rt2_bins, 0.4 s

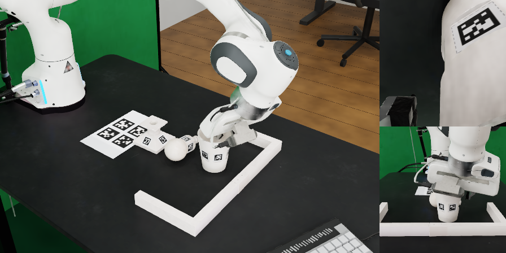R 566 42 87, -48 0 -87, -26 -96 14, 35. Camera 1065 -803 740, -49 68 -55, 81 58 0

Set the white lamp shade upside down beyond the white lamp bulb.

0 136 127 142 128 128 128 141
